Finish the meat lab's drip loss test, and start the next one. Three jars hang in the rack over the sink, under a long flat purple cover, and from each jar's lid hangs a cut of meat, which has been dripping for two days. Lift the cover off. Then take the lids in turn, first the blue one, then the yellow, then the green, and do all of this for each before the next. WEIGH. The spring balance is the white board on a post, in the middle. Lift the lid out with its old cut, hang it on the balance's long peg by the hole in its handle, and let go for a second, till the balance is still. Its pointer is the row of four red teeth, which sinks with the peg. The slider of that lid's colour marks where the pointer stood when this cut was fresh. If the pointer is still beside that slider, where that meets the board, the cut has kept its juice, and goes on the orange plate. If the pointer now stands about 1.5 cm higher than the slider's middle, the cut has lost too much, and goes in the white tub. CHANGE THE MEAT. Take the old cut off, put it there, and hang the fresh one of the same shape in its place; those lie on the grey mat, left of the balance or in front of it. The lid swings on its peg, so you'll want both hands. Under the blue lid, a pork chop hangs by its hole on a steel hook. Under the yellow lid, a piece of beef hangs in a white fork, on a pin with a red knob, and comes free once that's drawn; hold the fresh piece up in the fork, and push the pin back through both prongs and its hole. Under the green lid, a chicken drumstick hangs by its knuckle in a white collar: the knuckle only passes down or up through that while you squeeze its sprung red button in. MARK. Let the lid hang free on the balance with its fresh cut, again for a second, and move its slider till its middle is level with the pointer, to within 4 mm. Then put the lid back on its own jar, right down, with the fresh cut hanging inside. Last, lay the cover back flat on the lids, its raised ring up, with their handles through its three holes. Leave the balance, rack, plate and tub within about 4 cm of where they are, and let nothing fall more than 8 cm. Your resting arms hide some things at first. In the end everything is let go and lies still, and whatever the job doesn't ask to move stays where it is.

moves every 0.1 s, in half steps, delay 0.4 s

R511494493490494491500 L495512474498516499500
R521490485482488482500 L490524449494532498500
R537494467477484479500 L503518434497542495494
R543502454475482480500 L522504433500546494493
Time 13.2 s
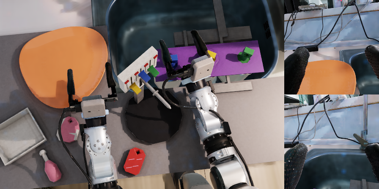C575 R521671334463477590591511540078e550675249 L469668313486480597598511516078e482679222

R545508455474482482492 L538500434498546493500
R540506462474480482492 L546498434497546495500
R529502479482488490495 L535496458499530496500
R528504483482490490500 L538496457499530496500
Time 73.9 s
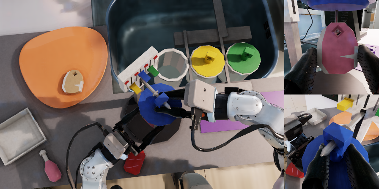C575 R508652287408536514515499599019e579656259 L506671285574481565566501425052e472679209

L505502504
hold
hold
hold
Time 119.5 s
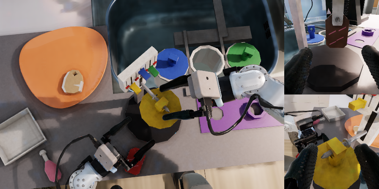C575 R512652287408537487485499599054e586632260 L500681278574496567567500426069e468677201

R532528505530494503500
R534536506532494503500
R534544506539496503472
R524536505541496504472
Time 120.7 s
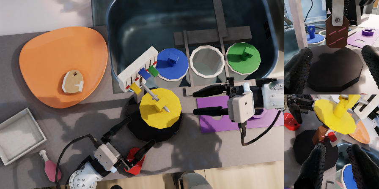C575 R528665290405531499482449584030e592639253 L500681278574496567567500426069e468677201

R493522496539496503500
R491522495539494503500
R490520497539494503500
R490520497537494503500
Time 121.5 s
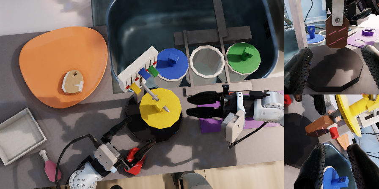C575 R526670290403523508485417553030e590647253 L500681278574496567567500426069e468677201

R494514498525496501500
R494514498523496500500
R493516496527496502500
R493514496522496502500
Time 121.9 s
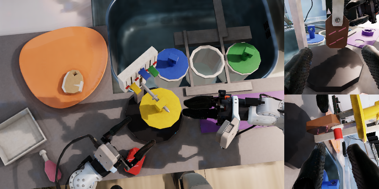C575 R524673290402516510488405529030e589652252 L500681278574496567567500426069e468677201

R495516496525496501500
R493516496527496502500
R493516496523496500500
R495512496513498500500
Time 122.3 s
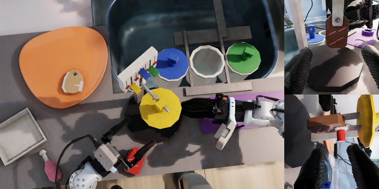C575 R523675290401513511489402517030e587655252 L500681278574496567567500426069e468677201

R495506494
R497504495
R495504494
R495504494
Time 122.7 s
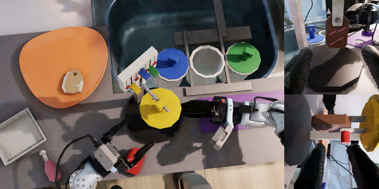C575 R522676290401510511491400503030e586657252 L500681278574496567567500426069e468677201

R495504494
R497504495
R497504495
R495504494
R497504495
R497504495
R495504494
R497504495
R497504495
R495504494
R497504495
R497504495
R495504494
R495504494
R497504495
R495504494
R497504495
R497504495
R497504495
R497504495
R487496494 L522494519501500498495
R476490495500496500500 L538490532503500497495
R478488496 L536494527
R478486496 L531502524
R476486497 L531500524501500498500
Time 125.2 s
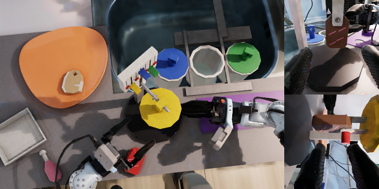C575 R522676290401510511490400502030e586658252 L500681278574496567567500426068e468677202

R476484497 L529498523
R478490498 L523502519
R480494496 L520500516
R480496496499496502500 L521500514
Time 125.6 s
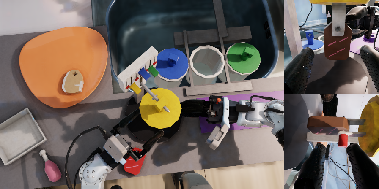C575 R519674290401510510490401501030e585658252 L507679284574493567567500426064e471679207

R481498494 L517500513
R487500496 L514500508
R486502498 L509500505
R482500497 L506500502
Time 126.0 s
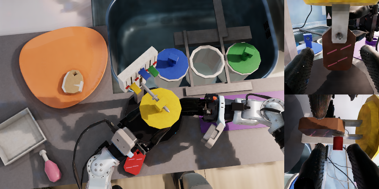C575 R516673291401510510490400501030e585658253 L510679287573492567568499426064e473679210

R480502498 L504500501
R482500497 L504498501500500500466
R487498496 L504498501500500500466
R491500495499498502476 L506496502500502500481
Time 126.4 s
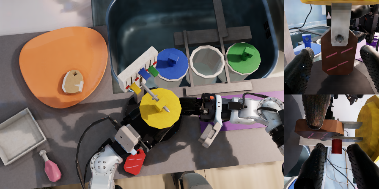C575 R515673291401509509491400501030e584658254 L511679288573493567568499426064e474679211

R492498493499498502476 L506498500500502500489
R493498496499498502489 L504496499502502501489
R493500496499498502493 L504496499502502501489
R493500494499498502493 L504496499
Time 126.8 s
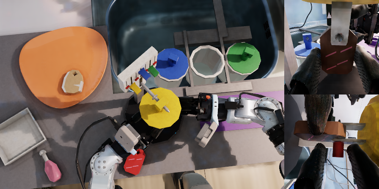C575 R513673291401510509490400501024e583659254 L511679288573493568568499427042e474679211

R495500496500498500493 L504496499
R495500494 L504496499
R495500494 L504496499
R495500494 L504496499
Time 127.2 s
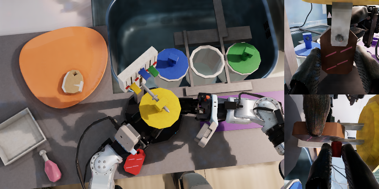C575 R513673291401509509491400501014e582659255 L511680288573493568568499427042e474679211

R495500494 L504496499
R493500494 L504498501
R493500494 L504498501
R493500494
R493500494
R493500494
R493500494
R495498494
R495498494
R495498494
R493498494
R493500494
R495500494
R495500494
R495498494
R495500494
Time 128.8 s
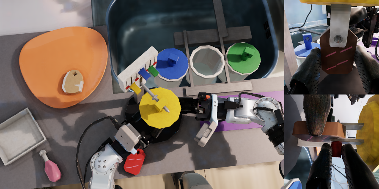C575 R513673291401509510491400501014e582658255 L511679288573493568568500427042e474679211

R495500494
R495500494
R495500494
R495500494
R495500494
R495500494
R505500504
R517500513
R515502513
R520504518
R521504521 L496502499
R522504523 L496502501
R518504518 L496502499
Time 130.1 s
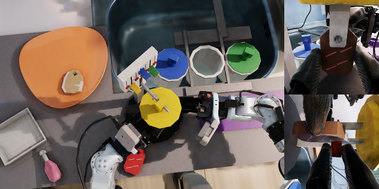C575 R513672292401508507492400501014e582658256 L512679288574493567567500426042e474679212

R516506517 L496504499
R516506517 L496502501
R518506518 L496502501
R520506518 L496502501
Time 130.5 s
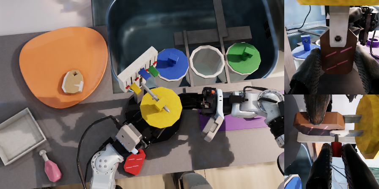C575 R516672294401508507492400502014e581657257 L512679288574493567567500426042e474679212

R518506516 L496502501
R512506510 L496502501
R507508504 L496502501
R506506502 L496502501
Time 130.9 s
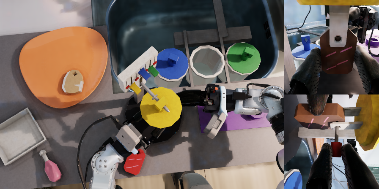C575 R518672297401508508493400501014e580655259 L512679288574493567567500426042e474679212

R504506501 L496502501
R503504503 L496502501
R503504503
R503504503
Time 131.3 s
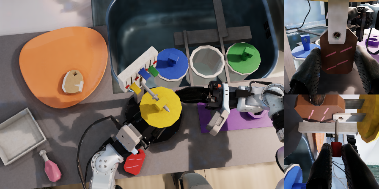C575 R519672297401508508492400501014e580655260 L512679288574493567567500426042e474679211

R503504503
R503504503
R503502503
hold
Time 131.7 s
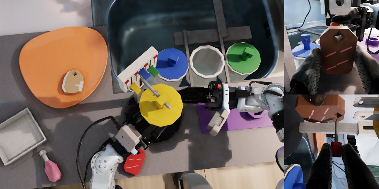C575 R519673297401508508492400501014e580655260 L512679288574493567567500426042e474679211

hold
L490504491
L478508481
L467504471
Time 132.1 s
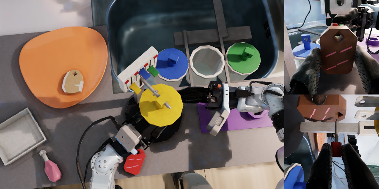C575 R519673298401509508491400501013e580655260 L511679288574493567567500426042e473679211

L460492465501500498490
R502488501 L453478469499494498490
R500476500 L449468476494488498490
R498462499 L441458489487482500490
R496460499 L437450496483476501490
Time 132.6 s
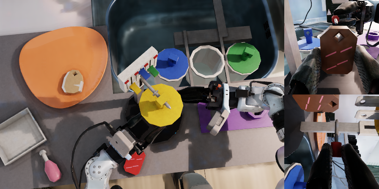C575 R520673298401509508491400501013e580654260 L506682283573496568568500427042e471678206

R498458499 L435448500481474501490
R498456501 L436448498479474500490
R498468501 L432450499479474502490
R498482501 L432452497477474501490
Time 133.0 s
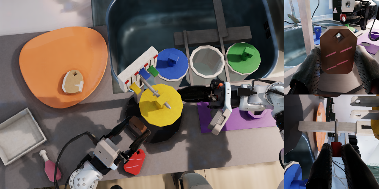C575 R520670298401511508489401501013e581653259 L497677280568501573573498432042e466676201

R498492501 L432454497477472501490
R499494502 L432452497479472502490
R499494502 L431456494478472504490
R499496502 L429460494478474504490
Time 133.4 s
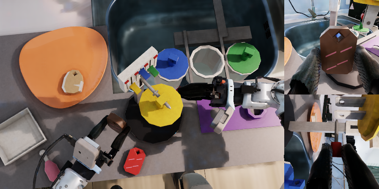C575 R520665297401510508490401501013e582651259 L484668280553514584585491448042e459670198

R499496502 L429474494476474503490
R499494502 L427486493477472501490
R499496502 L425506492477470501490
R499496502 L425516494478470504490
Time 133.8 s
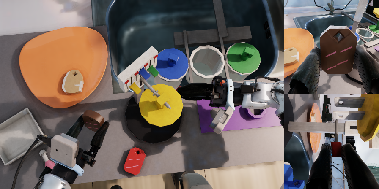C575 R520665297401510508490401501013e582651259 L473661280540525588592489462042e453666200

R499494502 L425528494478472504490
R499494502 L424536496478472504490
R499494502 L422544496478470504490
R499494502 L418550495477470508490
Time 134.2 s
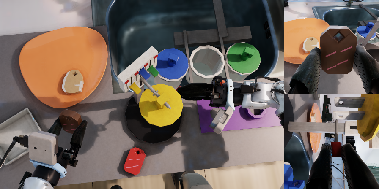C575 R520665297401510508490401501013e582651259 L462660279525538589597487478042e449660202

R499494502 L418550495477470508490
R500496500 L418548495479470508490
L419548493479468508490
L417548492479468508490
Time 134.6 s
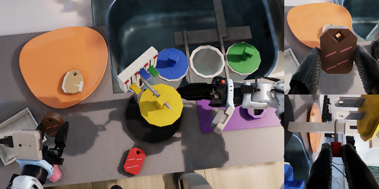C575 R520665297401510508490400501013e583651259 L449668278509552585599488497042e448658203

L419546493479470508490
L419548493477470508490
L433544493483476508490
L450544492488482507490
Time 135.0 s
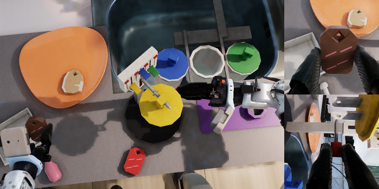C575 R519664297401509508491400501013e583651259 L437677278493563578599492515042e447658205

L471538493494490505490
L480534496497494503490
L486520498
L488506499
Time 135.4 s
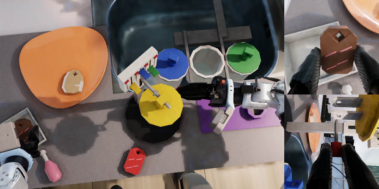C575 R520664297401509508491400501013e583651259 L427687277482571568596498528042e447658207

L488498499501496502514
L488498497499496502509
L488498497499498502505
L488496497
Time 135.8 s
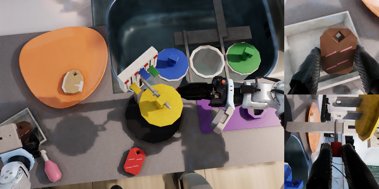C575 R520664297401509508491400501013e583651259 L426691277480571567596499529042e448659207

L488494497
L487494496
L488480492
L489468488
